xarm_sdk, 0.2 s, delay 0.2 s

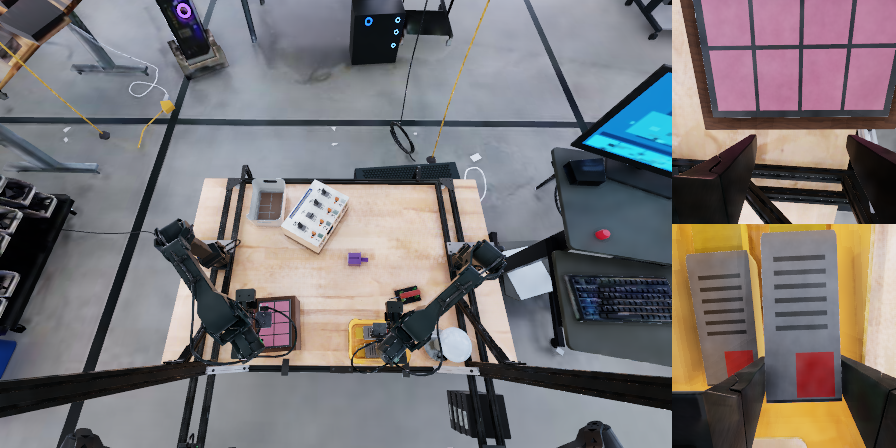R -254 -162 60, 0 13 -99, 100 2 0, 44. L -239 271 173, 1 -1 -100, -100 -9 -1, 58. Camera -296 20 1054, 40 0 -91, 1 -100 0
right.set_servo_cartesian([-253.9, -161.9, 60.0, -179.9, -7.6, 90.8])
right.set_gripper_position(470)
left.set_servo_cartesian([-238.7, 270.8, 173.1, -179.5, -0.4, -85.1])
left.set_gripper_position(622)

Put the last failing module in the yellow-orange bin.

right.set_servo_cartesian([-253.7, -161.4, 59.9, -179.8, -7.6, 90.6])
right.set_gripper_position(631)
left.set_servo_cartesian([-238.9, 270.7, 173.3, -179.5, -0.4, -85.1])
left.set_gripper_position(632)
